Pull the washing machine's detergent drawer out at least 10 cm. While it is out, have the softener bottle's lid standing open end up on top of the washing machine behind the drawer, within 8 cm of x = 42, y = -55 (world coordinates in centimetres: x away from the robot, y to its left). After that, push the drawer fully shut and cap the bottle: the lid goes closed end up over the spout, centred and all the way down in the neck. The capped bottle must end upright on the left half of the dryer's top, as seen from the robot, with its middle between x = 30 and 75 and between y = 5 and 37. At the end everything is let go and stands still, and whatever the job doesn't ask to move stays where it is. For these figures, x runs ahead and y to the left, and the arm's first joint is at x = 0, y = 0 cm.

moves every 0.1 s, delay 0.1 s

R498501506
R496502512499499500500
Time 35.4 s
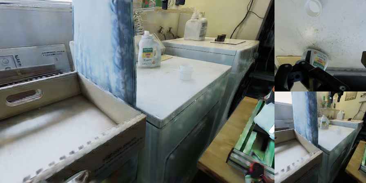C527 R533491402503596529420520443088e639428331

R492505526497499500500
R489507539495498500500
R489505540495498500500
R487505544495497500500
R485504546495497500500
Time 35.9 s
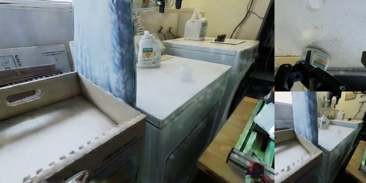C527 R531494410502597525420517443087e635427335

R483504549495496500500
R486502541496496499500
R485503543496496499500
R484503544495496499500
R483503549495496500500
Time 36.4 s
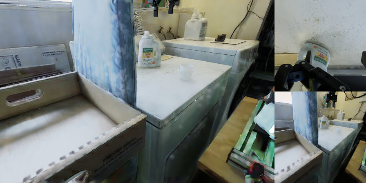C527 R527497424501598519421513440087e627425346

R486502542496497500500
R485503544495497500500
R484503545495496500500
R483503548495496500500
R486502540495497499500
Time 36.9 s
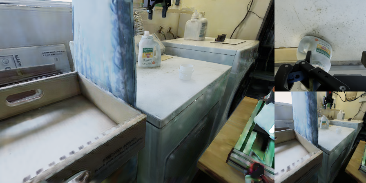C527 R522499438500599513423509437087e619426358

R487504541494497499500
R487504543494496499500
R486503545494496499500
R488502539494497499500
R489502535494497499500
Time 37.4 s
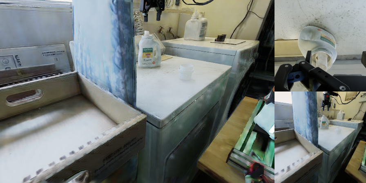C527 R517502453499600508424505435087e611429370

R490501531495497499500
R491500527495497499500
R492499524496497499500
R494498520496498499500
R495497517497498499500
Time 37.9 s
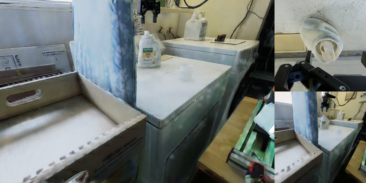C527 R514505462500600504425502433087e605434380

R497497515497498500500
R498497514498498500500
R499497513498498499500
R499498512497498499500
R499497510497498499500
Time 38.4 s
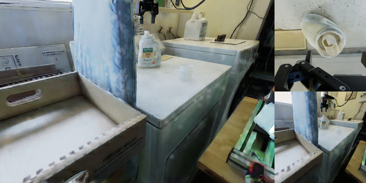C527 R512505467500600502426501433087e602436385

R500497508
R501497506
R501496504
R502496503
R502496502
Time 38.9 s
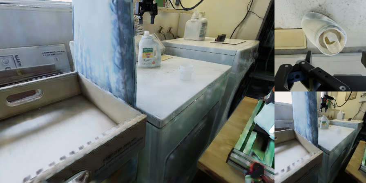C527 R512505468500600500426500433087e600438387

R502497502
R501498501
hold
hold
hold
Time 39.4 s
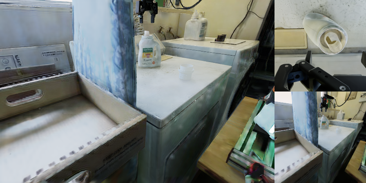C527 R512504469501600500427500432087e600439388

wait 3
R500504499
R501508499
R501517498
R502525498
R501532498
R501533499
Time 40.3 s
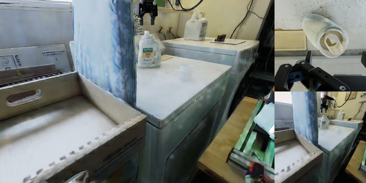C527 R512508469501600499427500432087e600439388

R502530499
R502522499
R502517499
R502514499
R502513499
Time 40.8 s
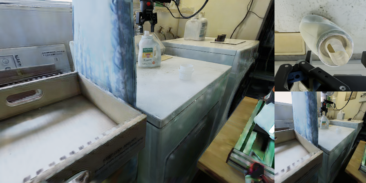C527 R512517468502600498427500431087e600439389

R502513499
R501512500
R501511500
R501511500
R501509500
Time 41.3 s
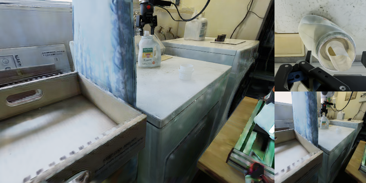C527 R512521468501600498427500431087e600439389

R501507500
R501505500
R501504500
R502502499
R502500498
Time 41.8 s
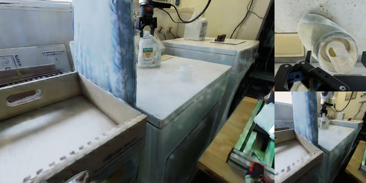C527 R512523469501600499427500431087e600440389

R503498498
R503497498
R502497498
R501498498
hold
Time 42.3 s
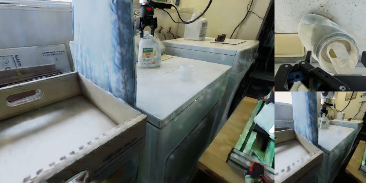C527 R513523468500600499427500432087e600439388

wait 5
R500500500
R501500499
R502500498
R504500497
R505500496
R505499495
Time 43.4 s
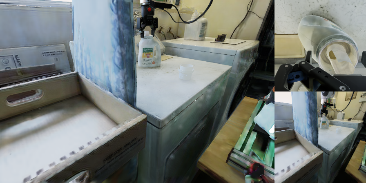C527 R513523468501600499427500432087e601438388

R504498496
R503498497
R503498498
R502499499
R502499499
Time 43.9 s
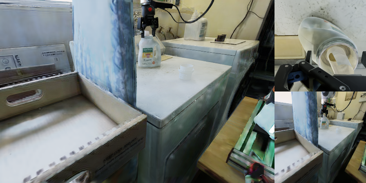C527 R514523467501600500427500432087e601438387

hold
hold
hold
hold
hold
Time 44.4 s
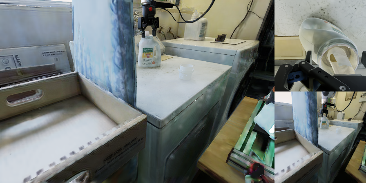C527 R515523467501600500427500432087e602437387

hold
hold
R499500500500500500460
R499500500500500500460
R499500500500500500460
R499500500500500500460
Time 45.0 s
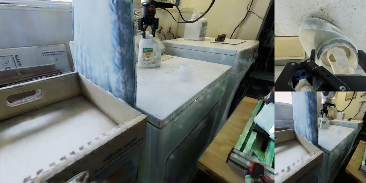C527 R515522467500600500427500432071e602437386

R500501500500500500460
R500503500500500500460
R500503500500500500460
R500503500500500500460
R500503500
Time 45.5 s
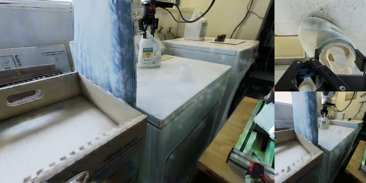C527 R514522467500600500427500432063e602437386

R500503500
R500503500
R500503500
R500500499
R500497497
R499491488
R498485479
R497482465
R497480454
R498479454
R499481452
R500484455
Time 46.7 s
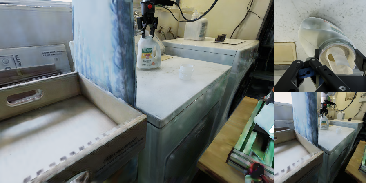C527 R513520455500600498427499431063e604434381

R501487460
R501491466
R501492472
R500493477
R500492483
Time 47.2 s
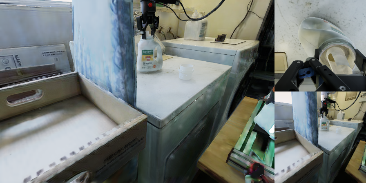C527 R513521441501600498427500431063e607430373

R499492487
R498492490
R498493491
R497494492
R497496493
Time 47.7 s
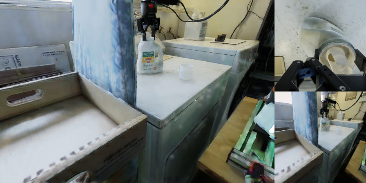C527 R513522438501600499427500432063e609429371

R497499494
R497499494
R497500495
R497500495
R497500495
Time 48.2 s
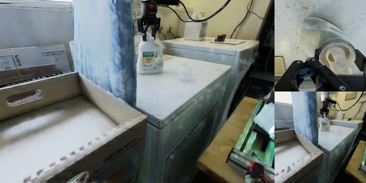C527 R513522437500600500427500432063e609429370

R497500495
R497500495
R497500495
R497500496
R498500497
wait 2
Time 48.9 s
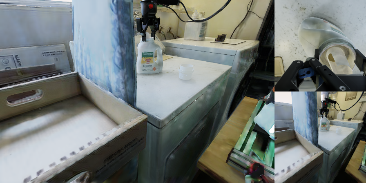C527 R512522436500600500427500432063e609429369

hold
hold
R500500501500500500524
R500500501500500500525
R500500501500500500525
R500499503500500500518
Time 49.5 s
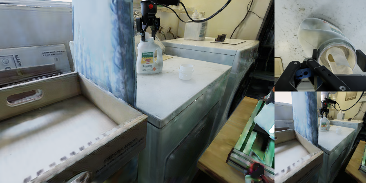C527 R513523435500600500427500432074e609429369

R500496504500500500510
R499495504
R499495504
R498495503
R498496502
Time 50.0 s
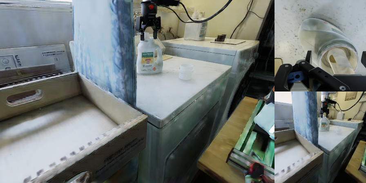C527 R513523435500600500426500432087e609429369

R499498501
hold
hold
R501501499
R501496499
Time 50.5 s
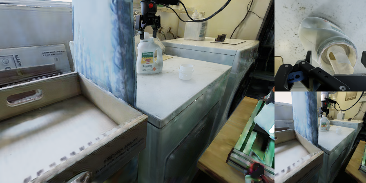C527 R512522436500600500426500432087e609429369

R500491500
R500479500
R500468500
R508460502
R517456503
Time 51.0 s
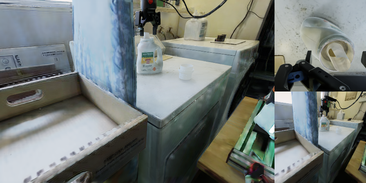C527 R512516436501600499426500433087e610429369

R531463507
R541472510
R542482510
R546490510
R549497509
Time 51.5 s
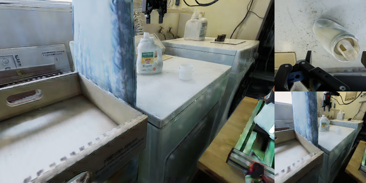C527 R521504441501600499426500432087e614427366

R553499509
R543500505
R543501504
R545503504
R550504507
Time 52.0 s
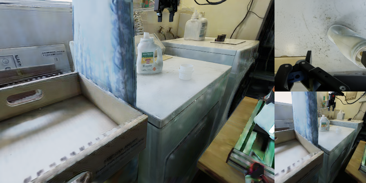C527 R536503446501600499426500432087e619426362

R540504505
R541505506500499500500
R542506506
R547508508
R539507506500500500500
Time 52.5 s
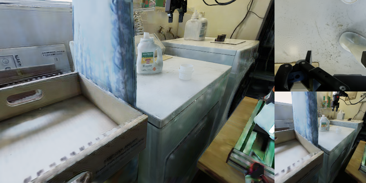C527 R550504451502600497427500432087e623425359

R541508506500500499500
R542508507
R547509508500499499500
R540507506
R542508507501499498500
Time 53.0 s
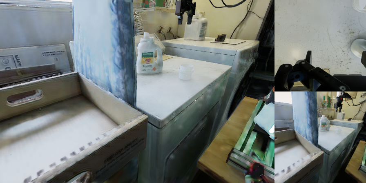C527 R563507455502600495426498432087e625425358

R544508508
R550509510501499497500
R542507508501499497500
R544508508501499497500
R545508509501499497500
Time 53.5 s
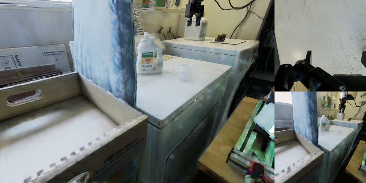C527 R577510460503600493426497433087e627425358

R550509510501498496500
R541508508501498497500
R542508509501499497500
R544509510500499497500
R549511512500499496500
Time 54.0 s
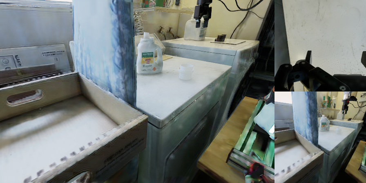C527 R590512464504600491426497433087e628425359

R540510510500498496500
R541511511500498496500
R542511512500498496500
R547511515500498496500
R539509513500499497500
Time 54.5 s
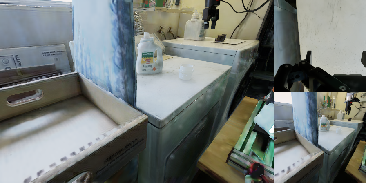C527 R604514468507599489426497433087e629425361

R540509516501499497500
R542509518501499496500
R547509521501498496500
R538508518501498496500
R540508519501498497500
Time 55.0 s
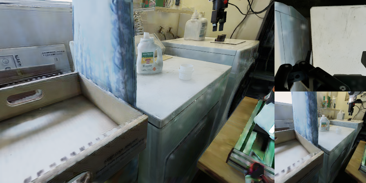C527 R618517471508599487426497433087e630425364

R542509520501498496500
R547509522500498496500
R539508519501498496500
R540509520501498496500
R542510520501498496500
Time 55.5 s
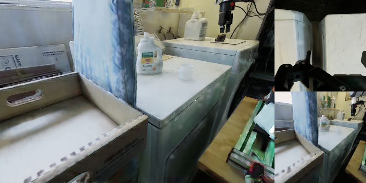C527 R632520476510598485426497433087e630426369

R547510521500498496500
R540508518500499497500
R541510519501499497500
R542513520501498497500
R546515521501498497500
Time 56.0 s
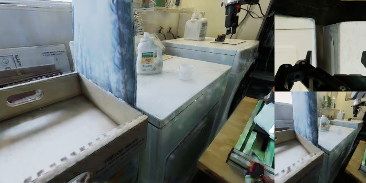C527 R645523481511598484426497433087e630428375

R538512518501498497500
R539514518501498497500
R540516519501498498500
R545519520502498498500
R537516517
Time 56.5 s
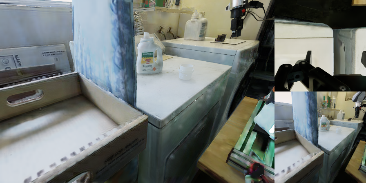C527 R658527486513598483426498433087e631430382

R538517518
R537518519
R539519520
R533517518
R530516516
